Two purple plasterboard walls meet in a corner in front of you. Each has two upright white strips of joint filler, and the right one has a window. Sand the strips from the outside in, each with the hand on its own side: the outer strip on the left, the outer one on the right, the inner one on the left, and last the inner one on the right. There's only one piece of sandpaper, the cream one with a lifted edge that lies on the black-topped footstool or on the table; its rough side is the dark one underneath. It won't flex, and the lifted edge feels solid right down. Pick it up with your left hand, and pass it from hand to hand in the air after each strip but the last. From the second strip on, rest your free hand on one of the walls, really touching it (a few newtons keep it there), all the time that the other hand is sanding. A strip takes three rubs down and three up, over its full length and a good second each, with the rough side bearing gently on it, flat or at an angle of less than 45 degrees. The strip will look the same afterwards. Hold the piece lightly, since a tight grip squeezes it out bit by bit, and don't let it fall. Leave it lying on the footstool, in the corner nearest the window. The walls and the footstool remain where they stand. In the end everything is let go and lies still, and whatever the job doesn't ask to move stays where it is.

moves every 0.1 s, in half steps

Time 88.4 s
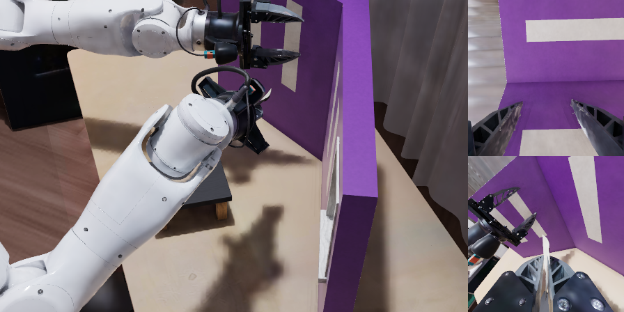C545 R507699476536546581565550443005e431702378 L529688512599500486500600500069e386693535

R452562498491488537500 L483500494
R453558501494488536500 L482500496
R451560502496488537500e517474470 L480500495
R454558499494490536500 L480502497
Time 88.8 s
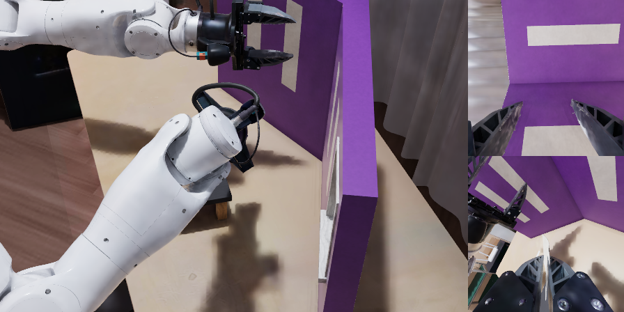C545 R498710476516555582554564446005e435697372 L525688511599500486500600500069e384694537

R452558498493490538500 L482500498
R453556501495488539500e524470481 L482500498
R458560498494488536500e528464480 L482500498
R469560498494490536500 L480502497
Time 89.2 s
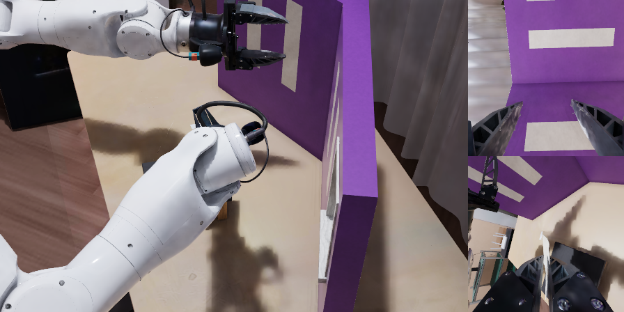C545 R491718476498559581542574447005e439692369 L522688511599500486500600500069e381694538

R479556499494490534500 L482502498
R490540499497494522500e535458497 L488500498
R495534496496494518500 L490500499
R490534499497494520500 L490500499
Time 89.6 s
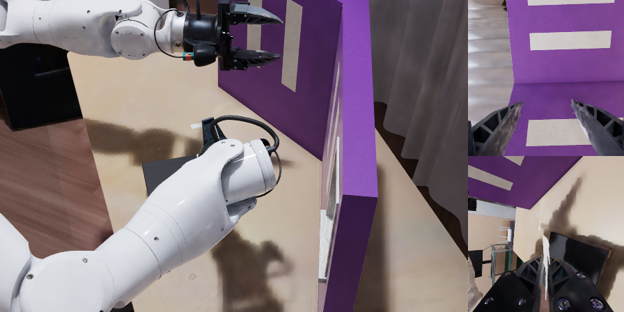C545 R488727476482558579529580448005e446683369 L519688511599500486500600500069e378694538

R494534498495496520500 L490502499
R494530498497496516500e532456511 L492502499
R494522498497496509500 L494502500
R496522494495496509500 L494500500
